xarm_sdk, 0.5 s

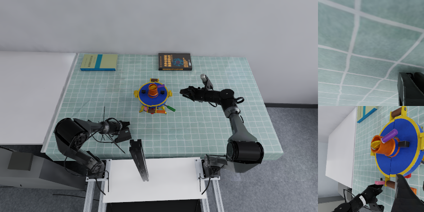R 312 -150 270, 46 75 -48, 6 -56 -82, 25. L 246 223 17, 48 13 -87, -28 96 -1, 10. Camera -194 -8 968, 52 -2 -85, -1 -100 2
right.set_servo_cartesian([311.9, -150.1, 270.3, -120.2, -17.4, -21.6])
right.set_gripper_position(213)
left.set_servo_cartesian([245.9, 223.2, 17.1, -179.4, 29.9, -163.3])
left.set_gripper_position(84)

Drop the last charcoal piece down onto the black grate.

right.set_servo_cartesian([312.1, -150.4, 270.4, -120.1, -17.4, -21.6])
right.set_gripper_position(217)
left.set_servo_cartesian([243.7, 224.2, 39.8, -180.0, 30.0, -163.7])
left.set_gripper_position(0)
